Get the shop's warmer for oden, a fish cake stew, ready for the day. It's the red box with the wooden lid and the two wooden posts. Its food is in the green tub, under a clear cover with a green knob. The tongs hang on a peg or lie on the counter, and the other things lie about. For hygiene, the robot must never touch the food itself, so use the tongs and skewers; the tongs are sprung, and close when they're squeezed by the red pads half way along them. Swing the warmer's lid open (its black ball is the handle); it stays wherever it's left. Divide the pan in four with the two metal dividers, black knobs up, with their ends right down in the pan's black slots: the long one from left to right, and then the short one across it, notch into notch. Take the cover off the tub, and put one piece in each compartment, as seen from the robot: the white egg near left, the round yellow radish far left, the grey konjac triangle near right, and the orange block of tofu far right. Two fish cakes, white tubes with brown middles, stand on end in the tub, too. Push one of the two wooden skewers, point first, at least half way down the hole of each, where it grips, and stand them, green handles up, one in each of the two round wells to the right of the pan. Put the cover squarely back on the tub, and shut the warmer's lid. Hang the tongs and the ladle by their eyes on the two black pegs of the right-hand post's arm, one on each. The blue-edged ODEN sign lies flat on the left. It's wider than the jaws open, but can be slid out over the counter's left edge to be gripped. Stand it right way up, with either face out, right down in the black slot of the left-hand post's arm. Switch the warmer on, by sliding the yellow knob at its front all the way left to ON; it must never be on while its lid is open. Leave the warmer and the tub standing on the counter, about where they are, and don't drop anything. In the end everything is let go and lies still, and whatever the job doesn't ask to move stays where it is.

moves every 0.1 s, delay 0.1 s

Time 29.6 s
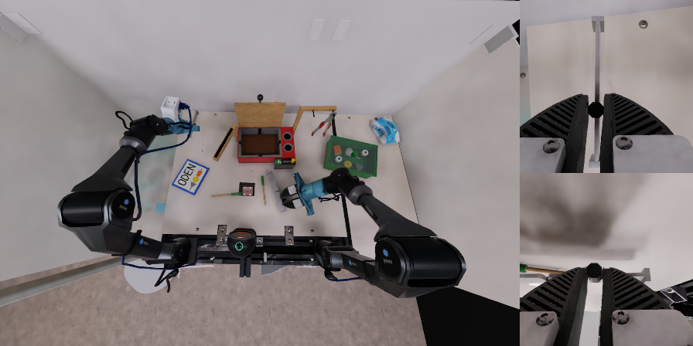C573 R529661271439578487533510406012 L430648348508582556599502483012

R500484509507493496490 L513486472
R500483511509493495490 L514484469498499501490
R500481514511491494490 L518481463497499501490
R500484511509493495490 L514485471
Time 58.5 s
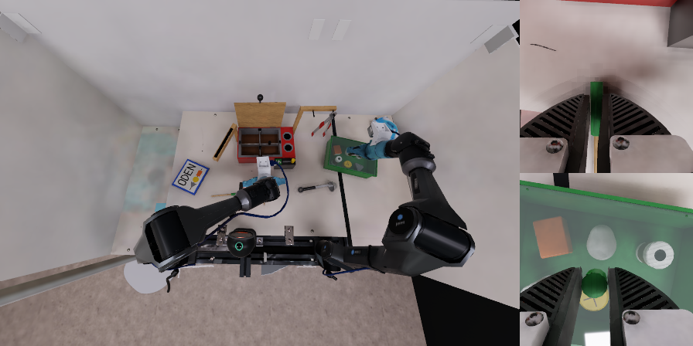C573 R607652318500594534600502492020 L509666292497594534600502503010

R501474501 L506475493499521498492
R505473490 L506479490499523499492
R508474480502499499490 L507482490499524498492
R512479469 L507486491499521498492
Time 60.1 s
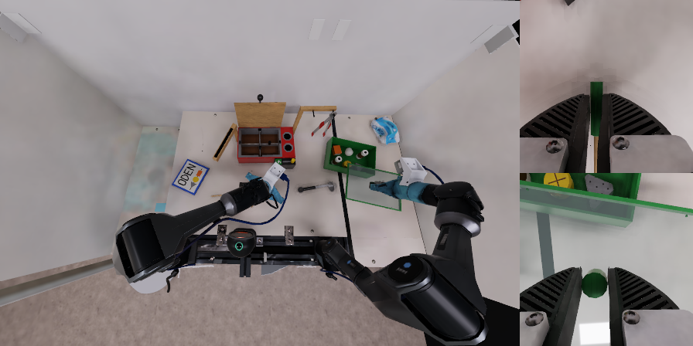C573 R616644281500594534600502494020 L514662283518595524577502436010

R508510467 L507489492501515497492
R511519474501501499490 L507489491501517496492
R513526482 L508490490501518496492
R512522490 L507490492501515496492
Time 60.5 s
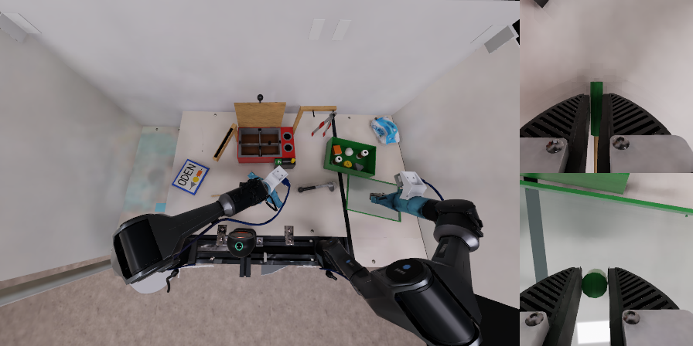C573 R618651271500594533600503494020 L516662280522595520564501423010

R510523496 L508491491501517496492
R508524500 L508492490502519496492
R506524501 L508494489502521497492
R504522501 L507497490502521497492
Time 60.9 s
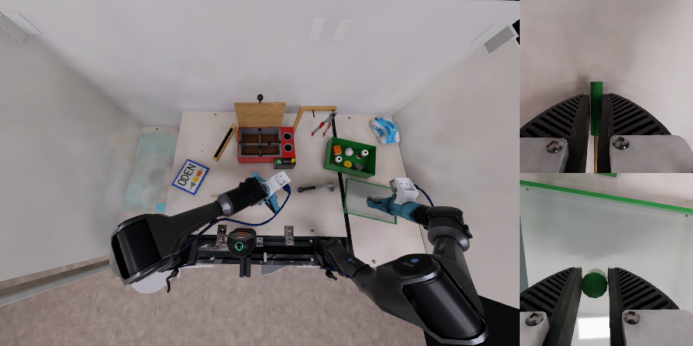C573 R620659270500594534600502495020 L517663277526595515547501412010

R503518501 L506498492502517497492
R503516501 L505499495501513497492
R503511500 L504498497501508497492
R503505500 L503499499500504497492
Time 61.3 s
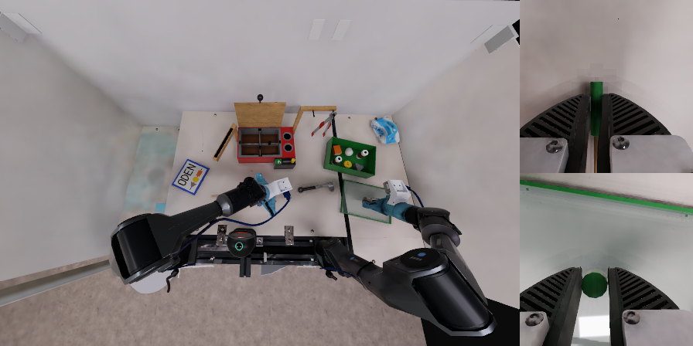C573 R620665270500594534600502494020 L518665275530595511532502405010

R502501500 L503501499500502498492
L502502499
R502501500500502500526 L502502499
R502501500500502500526 L502502499
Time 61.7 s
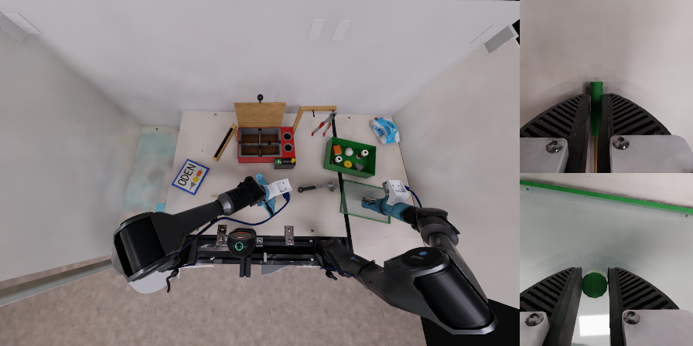C573 R620665270501594535600501495026 L518667274530595511530502405010

R501500500500502500519 L503502499
R500501499 L503500500
L502498499
L501498498
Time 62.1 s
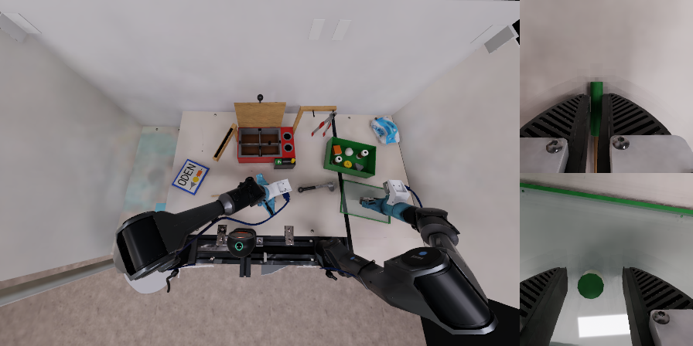C573 R621665270502594535600501494045 L519668275531594512530502405010

L500498498
L500498498499500499524
L500498498499500499524
L500498498500500499518
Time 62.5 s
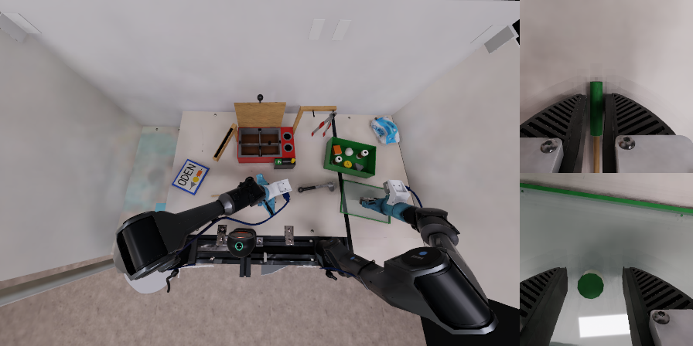C573 R621665270502594535600501493045 L519668274531594511530501405030

hold
hold
hold
hold
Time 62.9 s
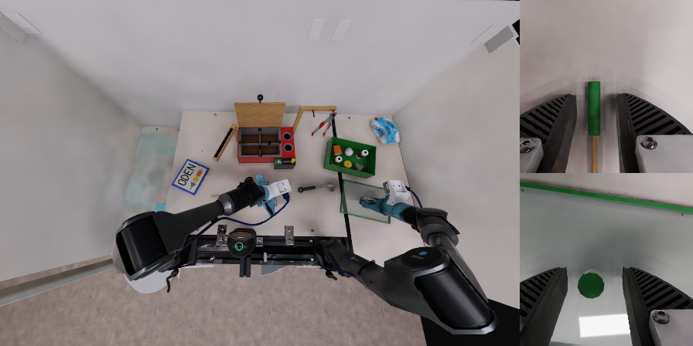C573 R621665270501594535600501493045 L519668274532594511530501405032

hold
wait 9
R499490496 L500490500
R499480493 L499480500
R499474495500500499509 L495471503500499496500
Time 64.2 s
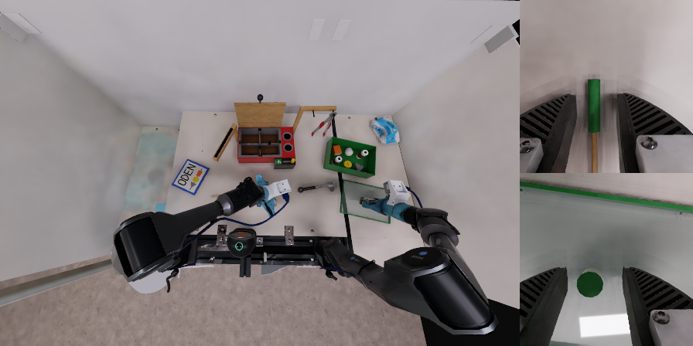C573 R621665269502594535600501492045 L518667274532594511530501404032

R498471499501499499509 L492466508501498492500
R495473512502499498505 L486464513502497489500
R490475522503498498500 L479467513502497488500
R487476528503498498500 L477470512502496488500
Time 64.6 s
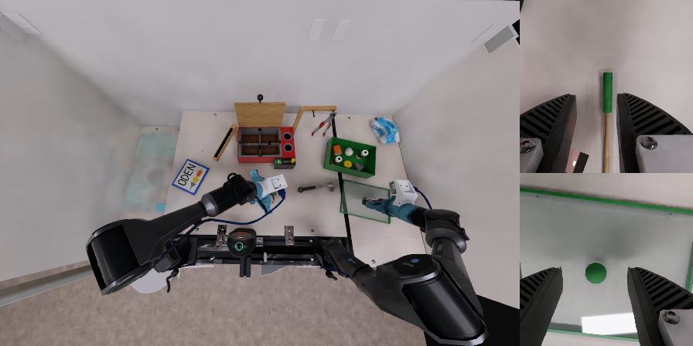C573 R619657271502593536600501491053 L513655277540591514532500405032

R483477532504497498500 L477470514503496488500
R481478535505498498500 L477470515503495488500
R480479538505498498500 L476470515504495488500
R486483527504498498500 L484479511503496491500
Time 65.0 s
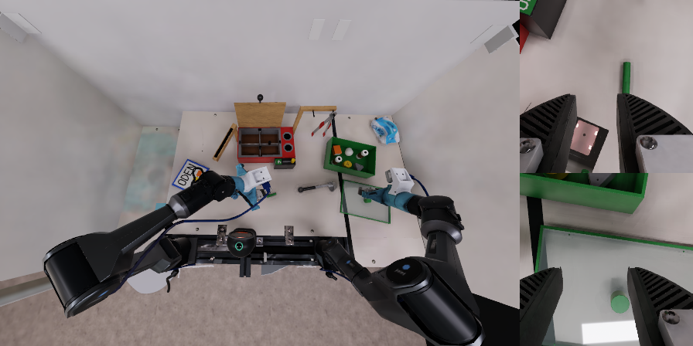C573 R612652281500592539600502494053 L505645281550585518536499407032

R487483528505498498500 L483479510503496491500
R486482531505498498500 L480477511504495491500
R482480538506498497500 L475473513505495489500
R488483530506499497500 L483480509503496492500
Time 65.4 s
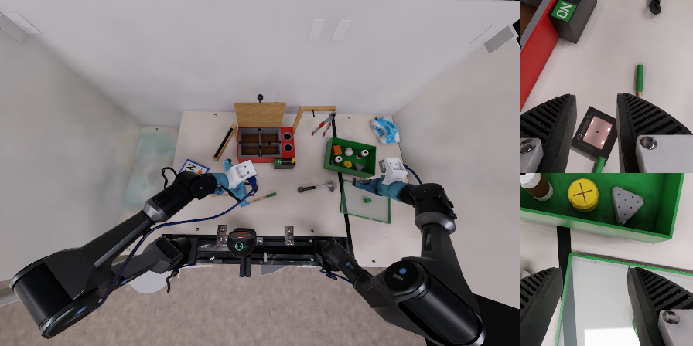C573 R606649290499591542600503496053 L497637285557578525540501409032

R488484530506499498500 L482480507503496492500
R485484532506499498500 L479479507503495491500
R481481538507498498500 L474475508505495489500
R486485530505499498500 L482480506504496491500
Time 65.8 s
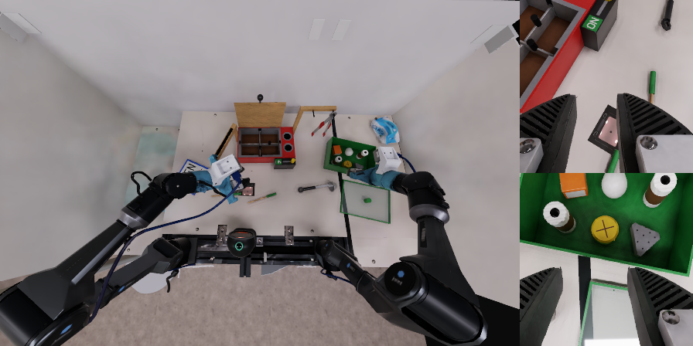C573 R600645299499589546600503498053 L490630289562571533546502411032

R486486530506499498500 L483480505504496491500
R483485532506499498500 L481478506504495490500
R480483538507498498500 L476475507505494489500
R485485530506499498500 L484480505504496491500
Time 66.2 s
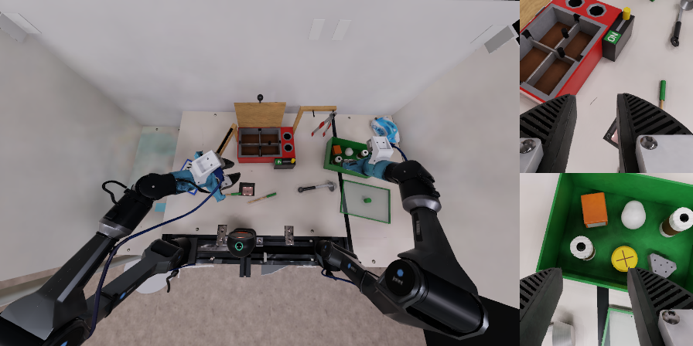C573 R594642308498587549600503499053 L482623291566563541551503414032

R484484530507499499500 L485481504504496491500
R481484532507499499500 L483480505505495490500
R478482538508499499500 L479476506507494489500
R484484530507499498500 L486481504505496491500
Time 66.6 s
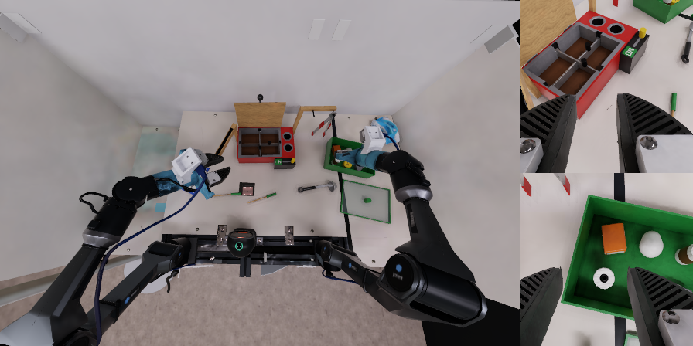C573 R587640317497585553600504500053 L475617294568554550557504418032

R484484530507499498500 L487481504505496491500
R481484533508498498500 L484480504506496490500
R479483536509498498500 L482478505507495489500
R482484530508499499500 L487481504506496491500
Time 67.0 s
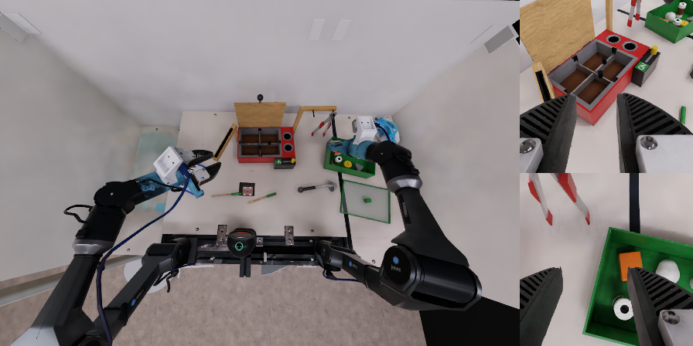C573 R581637326496582558600503502053 L469611296569544558563504422032

R485486527507499499500 L491484503505497492500
R487487524507500499500 L492486502504498493500
R489488523507500498500 L492488502504498493500
R490489521506499498500 L494489502503498494500
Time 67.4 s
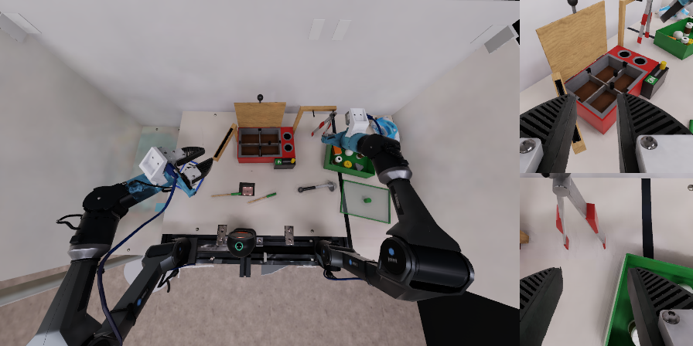C573 R577636332497579561600503502053 L465607297568537563566505425032

R492489518506499498500 L496490502503499494500
R493489516505499498500 L497491501502499495500
R494489515505499498500 L498492501502499495500
R494488515505499499500 L498492501502499495500
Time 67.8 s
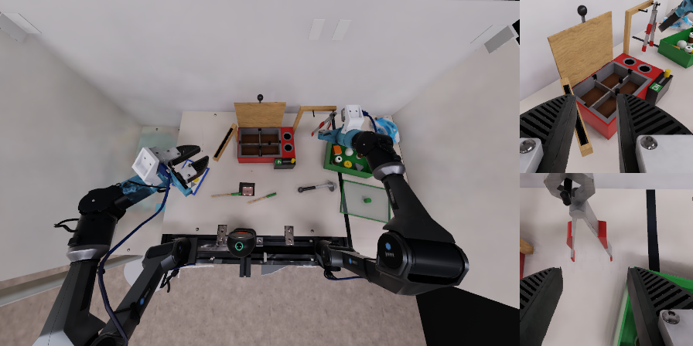C573 R575636335497578562600502502053 L463605297568533565568504427032

R494488514505499499500 L498492501502499495500
R494489514505499499500 L498492501502500496500
R495489511505499499500 L499494500501500496500
R497490509505499498500 L501495500501501497500
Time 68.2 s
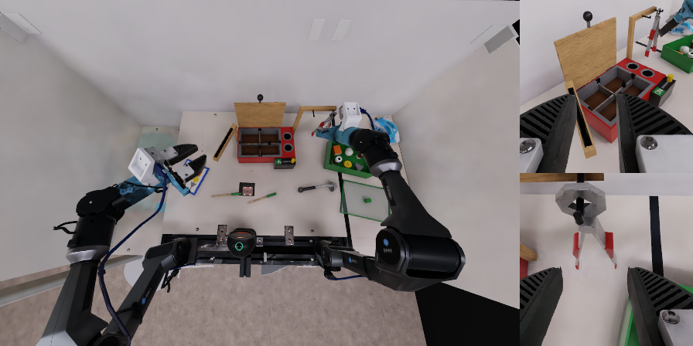C573 R573636338497577563600503502053 L461604298568531567569504428032

R498489507504499498500 L502496500500501497500
R499490507504499498500 L502496500
R499491506503499499500 L502497500
R499491506503499499500 L502497501
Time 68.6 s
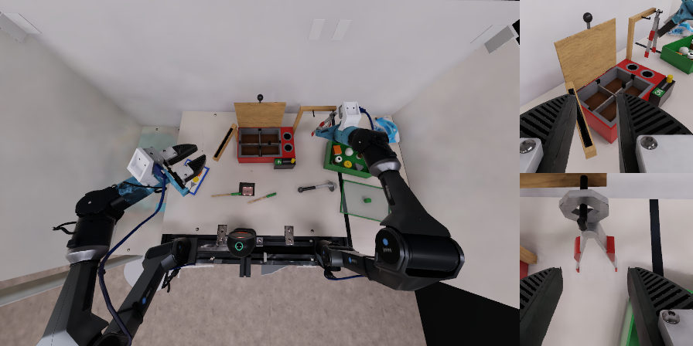C573 R573635338497577564600502502053 L461604298568530567569504428032

R499492505503499499500 L501497501
R499494504
R499497502
R500498501
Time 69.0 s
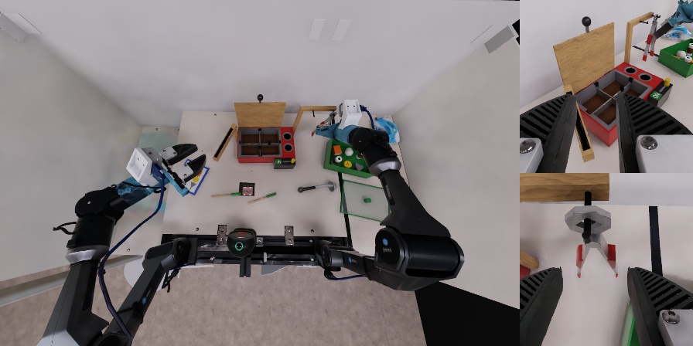C573 R573634340497575566600502503053 L462603297569529566569503427032

hold
hold
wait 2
R498505505
R496510510
